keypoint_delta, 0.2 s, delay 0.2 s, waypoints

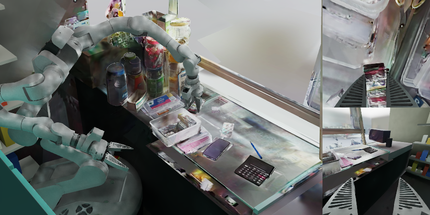R -147 1137 1248, 92 37 -9, -9 -1 -100, 119. L 191 1219 1770, 10 98 15, -84 0 55, 54. Camera 1236, 0 56 83, 100 0 0

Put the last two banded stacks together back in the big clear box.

L501490499511500493485500511
